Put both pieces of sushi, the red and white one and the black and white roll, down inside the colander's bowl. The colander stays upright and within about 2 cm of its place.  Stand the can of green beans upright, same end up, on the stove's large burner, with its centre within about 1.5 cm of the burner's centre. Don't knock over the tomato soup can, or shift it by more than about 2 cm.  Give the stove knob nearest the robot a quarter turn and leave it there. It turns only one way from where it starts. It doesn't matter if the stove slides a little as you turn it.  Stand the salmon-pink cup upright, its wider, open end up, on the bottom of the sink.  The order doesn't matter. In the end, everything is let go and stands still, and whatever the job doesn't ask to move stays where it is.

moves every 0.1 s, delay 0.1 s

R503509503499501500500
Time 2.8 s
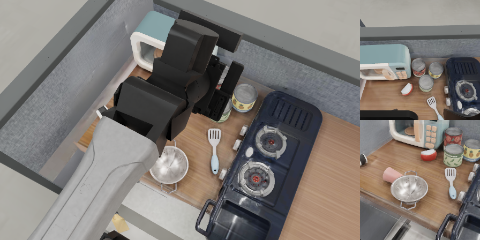C565 R513630323534567566587504451075

R506519507498502501500
R510532511497504502500
R512548514494505503500
R514561514491506505500
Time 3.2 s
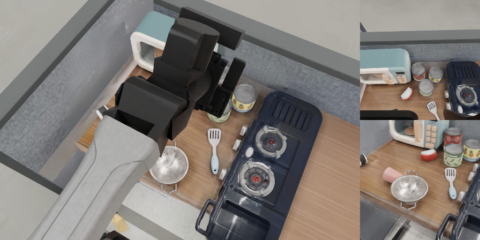C565 R515629325535564568587504451075

R514563514491507505500
R514559514493508504500
R515556514494508503500
R511543510495506502500
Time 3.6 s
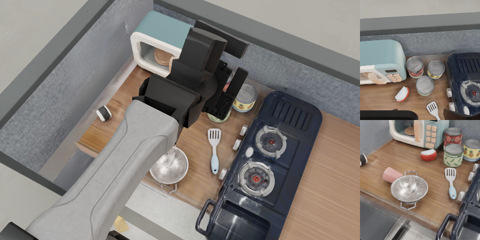C565 R519646330536571561584504446075

R510544510495506502500
R510544509495506502500
R509548508494506503500
R506545504493505503500
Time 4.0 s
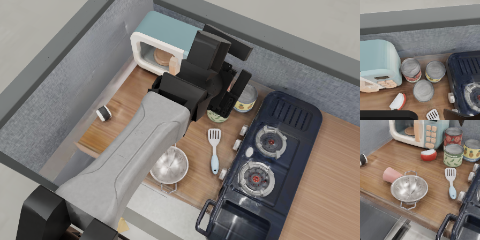C565 R522653334538571559582504443075

R504540501494505503500
R503535501495504502500
R503535500495504502500
R501536498494503503500
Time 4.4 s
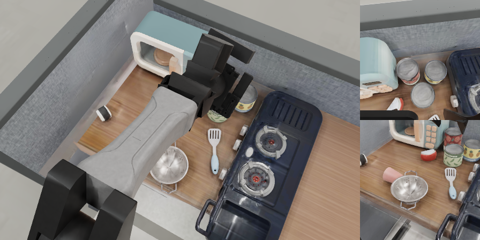C565 R525661337539572556580503440075

R500535496494503503500
R499531495494503503500
R499530494494503503500
R499531494494503503500
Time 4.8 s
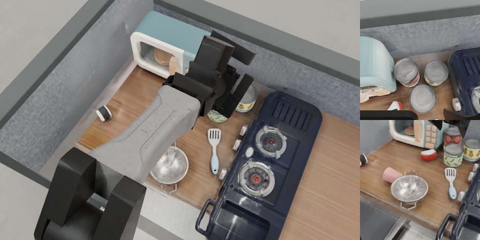C565 R526664338540573556579503439075

R499532494493503503500
R499531494493503503500
R498528493494502503500
R497524493494502503500
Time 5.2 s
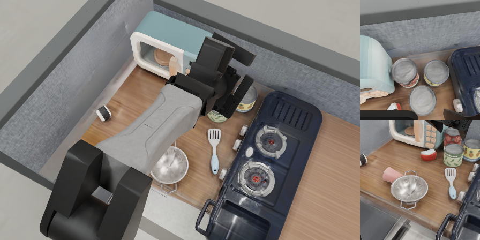C565 R527667339540574554579503438075

R497522492495502502500
R496522492495502503500
R496522492495502503500
R496523491494502503500
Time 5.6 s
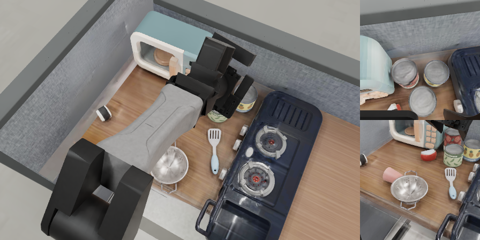C565 R527667339540574555579503438075

R496521491494502502500
R497515493496501502500
R498507496
hold
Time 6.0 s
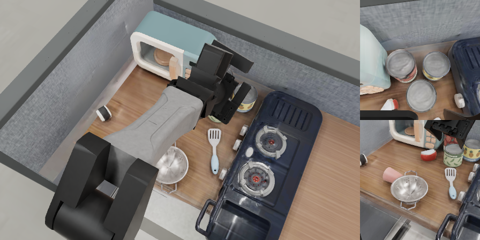C565 R526672337539577550578502437075

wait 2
R502506502
R504513505
R507521507
R509525509
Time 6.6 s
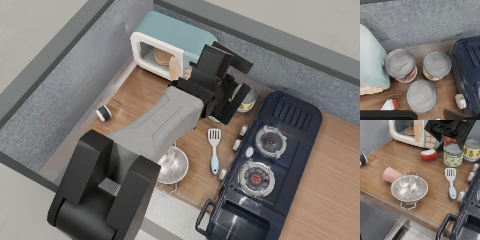C565 R526675338539577550578502437075

R510523510
R510517512
R509509510502499498500
R509506509503499498500
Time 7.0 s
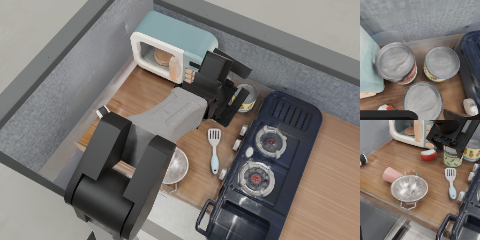C565 R527683340538579548578501437075

R509504508
R509505508
R508506506
R508506506
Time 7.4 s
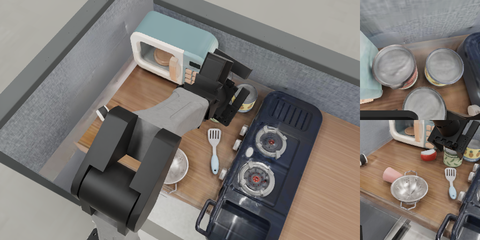C565 R528686342539578550578502437075

R508504506
R508503506
R509502506
R508499505
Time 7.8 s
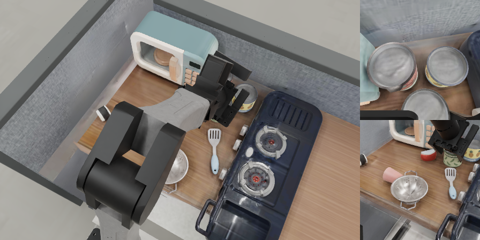C565 R529688342539578549578501437075

R508497505
R508495505
R508495504
R508495504
R508495504
R506496504501499499460
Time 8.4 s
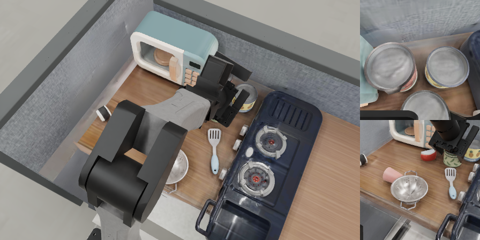C565 R530689342539578549577501436075

R504495505501499499460
R503495506501499499460
R502495504501499500460
R501497502501499500460
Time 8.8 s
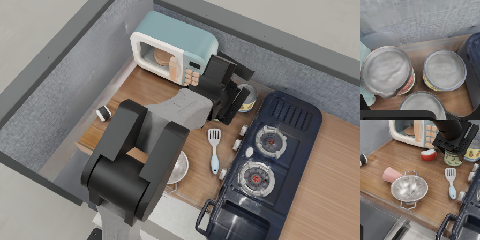C565 R531689343540577550577501437058

R500499500500500500460
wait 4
R498490500
R498480500
R500460495
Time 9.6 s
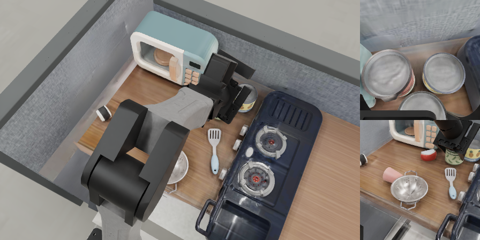C565 R532688344540577550577501437058

R501443489
R504445474
R508456462500501500490
R509474451498502501490
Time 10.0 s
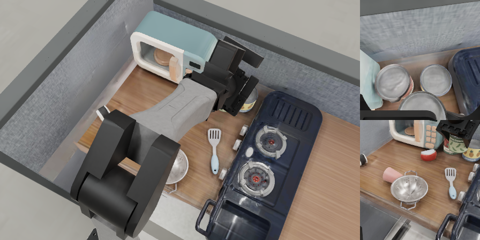C565 R533676344541576551577502437058

R501493459495501503490
R496504457494499505490
R494506455494499505490
R498502448495499504490
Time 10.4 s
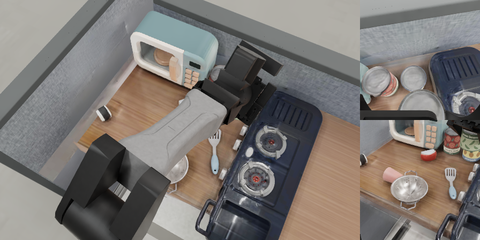C565 R540668333544574551575502434058

R498498459496500503490
R499496461498499502490
R497499460498498502490
R497500452497499503490
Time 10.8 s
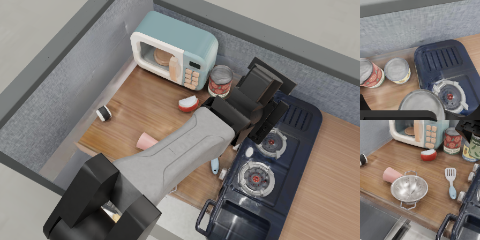C565 R544666321545575550573501432058

R497501461497500503490
R496501463497499503490
R495504462497498503490
R495506458497498504490
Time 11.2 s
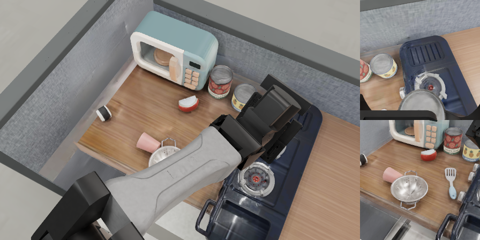C565 R548664312546574548571501430058

R497509456497499504490
R494512464498498504490
R490514471498497504490
R488512480498497504490
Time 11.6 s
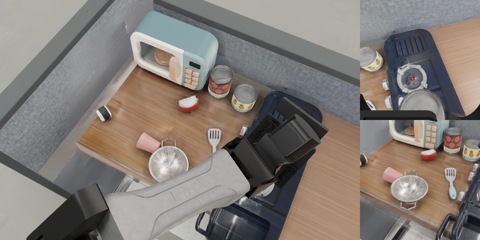C565 R553665298547575547570501428058

R488513487499497503490
R488513491499497502490
R488516491
R491513493
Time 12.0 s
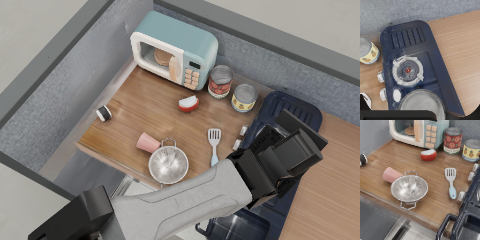C565 R552669295544577546571502430058

R495510495
R497509497
R497510497
R497511497
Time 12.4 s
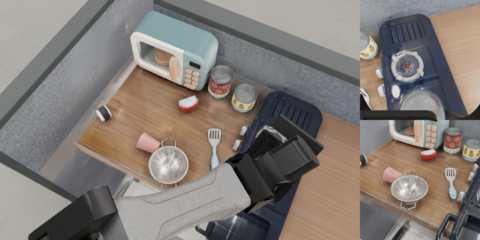C565 R551671293543578546571502430058

R496510497
R496508498
R496507498
R495507498
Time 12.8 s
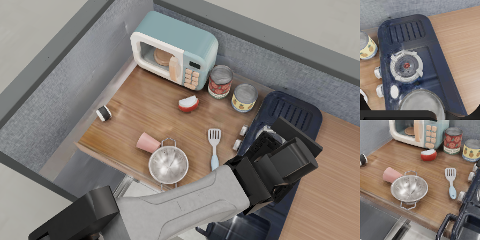C565 R551672293544577547572502430058

R494508498
R494508497
R495506498
R498502499
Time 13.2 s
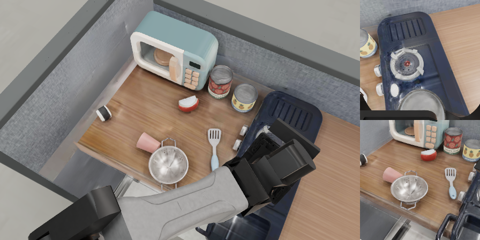C565 R550674293543577547572502430058

hold
hold
hold
hold
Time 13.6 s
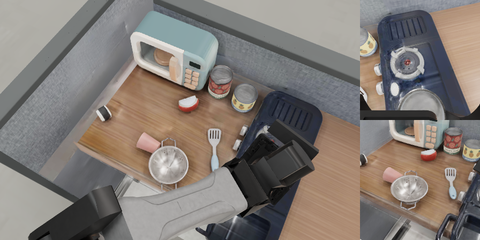C565 R550674293543577547572502431058

R499499500500500500517
R499499500500500500517
R500499500500500500517
hold
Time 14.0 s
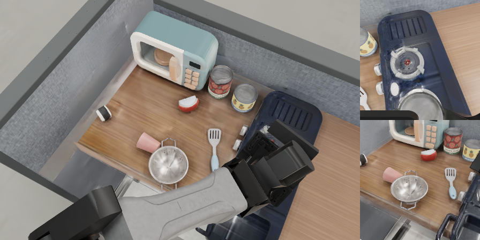C565 R550674293543577547572502431075

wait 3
R497493497
R495486495
R491474491
R486466488
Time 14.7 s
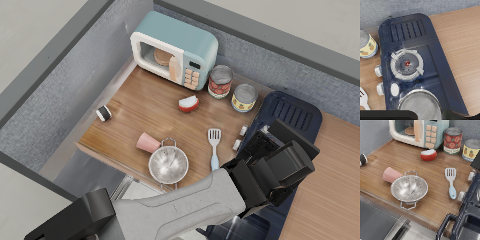C565 R550673293544576547572502430075

R477459498499502502500
R470453510500504502500
R465470522499506503500
R463490529498509504500
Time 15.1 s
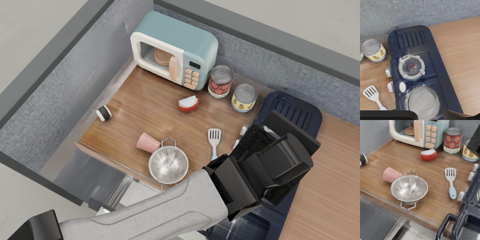C565 R545658293547573550572501431075

R466507527497513505500
R477512514497515505500
R480515511497516504500
R480517514498517502500
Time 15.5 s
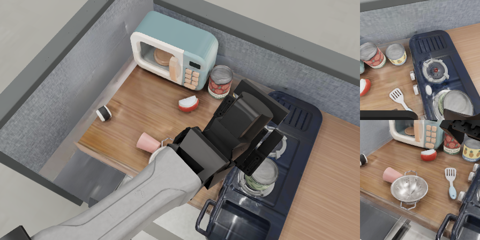C565 R534657305547573549571502430075

R478517522498517500500
R483514520499514500500
R488515520500516499500
R489518521500517499500
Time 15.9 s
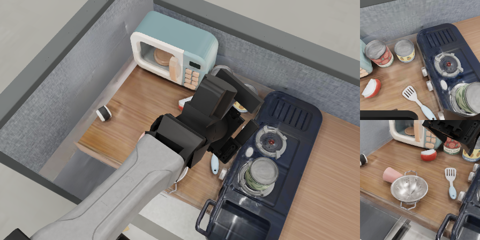C565 R526660311549574546567502426075

R483522527499517498500
R485519522499513499500
R488517522500514498500
R489515524502515497500
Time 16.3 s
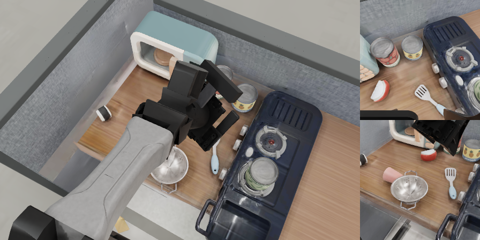C565 R518666319553575540559501420075

R485516531502516496500
R487510529503512497500
R489505531504513496486
R490503533505514495486
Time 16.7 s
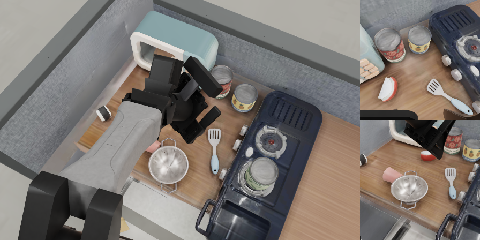C565 R511672325556575534553499415069

R489506534504513495500
R488507526502510496500
R491507519502510497500
R494505516501510497500
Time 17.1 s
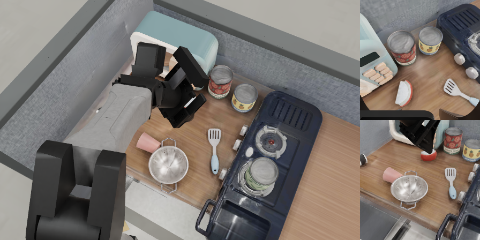C565 R506675334560573533547501412060

R494505515500509497500
R492506512499507498500
R493507508498506498500
R496506504497505498500
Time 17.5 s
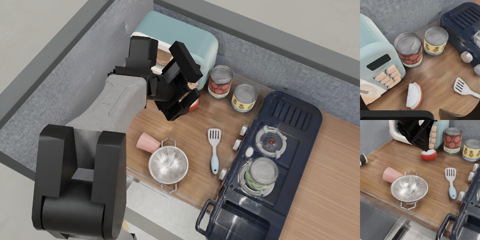C565 R504676340562571532542504409060

R496506503497505497500
R495505504497504497500
R495506505497504498500
R495506506497504498500
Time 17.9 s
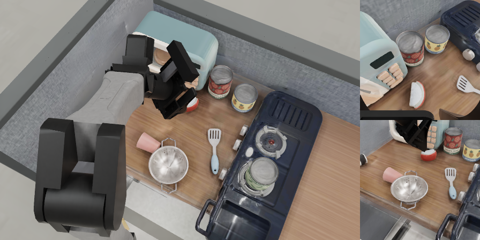C565 R503677341563571531540504408060

R496505504497504498500
R497504502496503498500
R498504500496503498500
R499503499496503497500
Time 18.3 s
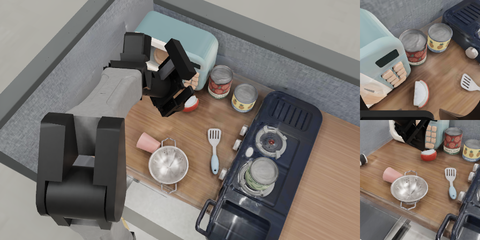C565 R502677343564571530539504408060

R500504498496502497500
R499504499496502498500
R499503499497502498500
hold
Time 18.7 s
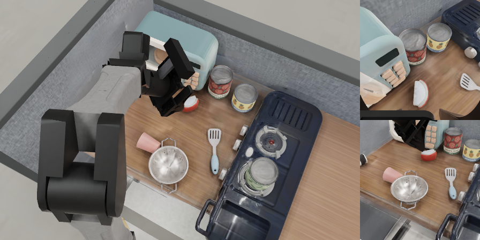C565 R502678343565571528538501407060

hold
hold
hold
hold
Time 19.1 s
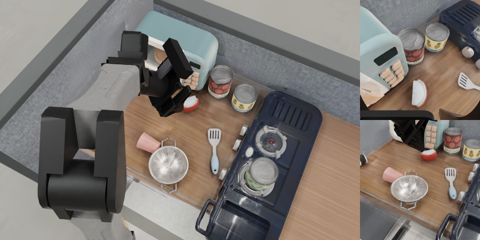C565 R502678342566570526537500407060

hold
R505507502500498501500
R509514504
R513520506501497501500
R515524507501496501500
R513520505502496501500
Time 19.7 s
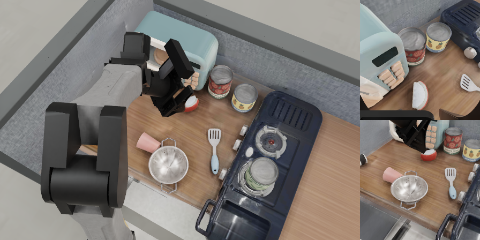C565 R503680343567570526537499407060

R510519505501496502500
R507517506502496502500
R507517506502496502500
R507516504501496502500
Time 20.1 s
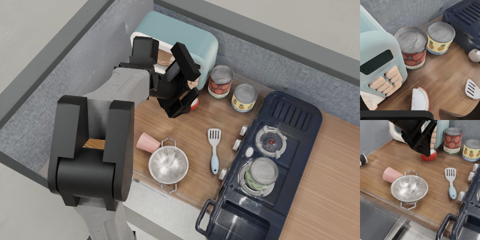C565 R507684344567569526538499407060

R506516503501497502500
R506515502501497502500
R504513501501497503500
R504513501501497503500
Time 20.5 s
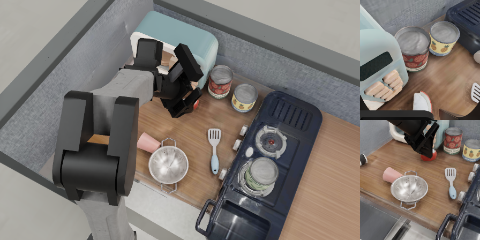C565 R508687346567569527538499408060

R504513500500497502500
R503513500500497502500
R502511499500497502500
R501509499500498502500
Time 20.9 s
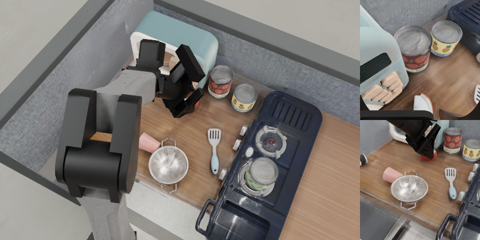C565 R509688346567569528539499408060

R501508498501498502500
R501508498500498502500
R501508498500498502500
R501507498500498502460
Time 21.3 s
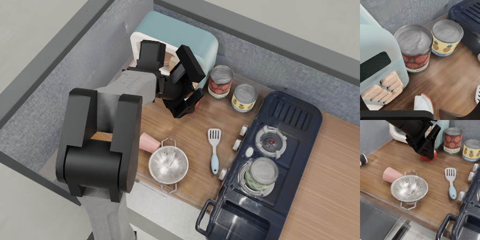C565 R509689346566569528539500408060

R500505499500498502460
R500503500500499501460
R499501500500499501472
R499501499500500501474
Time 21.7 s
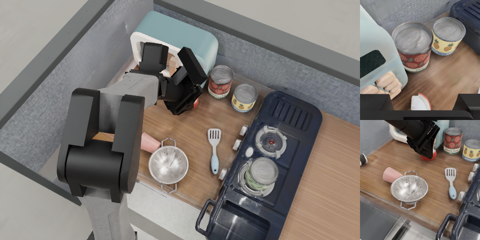C565 R510690346565570529541500409027

R499501499500500500474
R499501498500500501474
R499501498
R499501498
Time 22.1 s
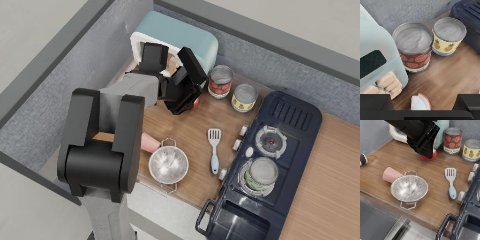C565 R510690347565570530541501409027

R499501498
R500500498
R500500498
R500500498
R500500498
R500500498
R500500498
R500500498
R500500498
R500491498
R500481498
R499462495498500500490
R498444493
R495441485497500498490
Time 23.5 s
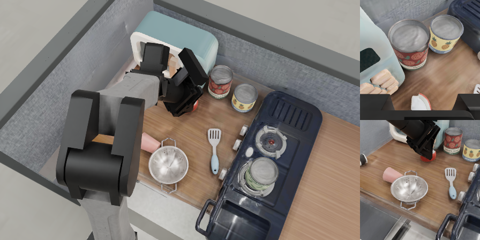C565 R509690345563572528541499409027

R494446478496500496490
R491460469493500496490
R490475461488500495490
R489485455486500494490
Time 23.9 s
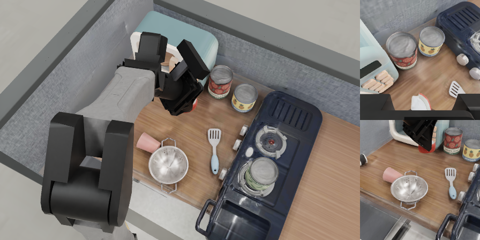C565 R508677337562574524541495409027

R488489451485501494490
R489490450485501493490
R491488453486501493490
R492487455487501492490
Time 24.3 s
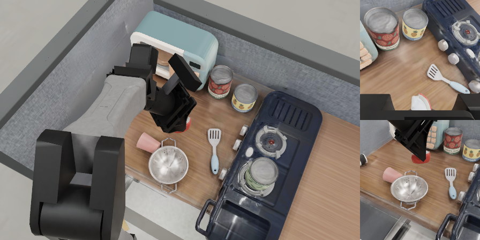C565 R503677322562577512542480412027

R492488455487500492490
R492490455488500492490
R494490462490500492490
R497494469493500492490
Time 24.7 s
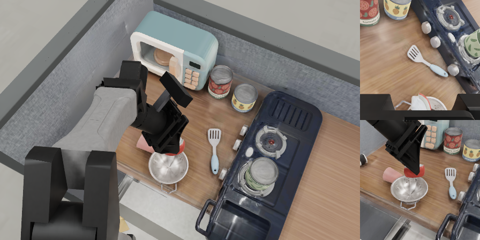C565 R500678307564577501542466416027

R499497478496500492490
R499499482497500493490
R501495492500499493490
R502496500502499493490
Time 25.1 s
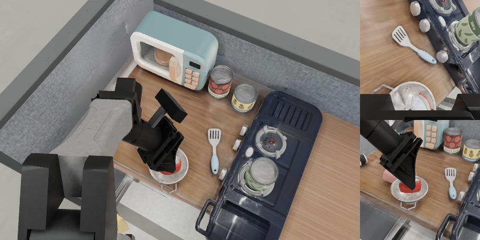C565 R498681297564576493542457420027

R504497504504499493490
R504498506504499493490
R504499508505498493490
R504498513506498493490
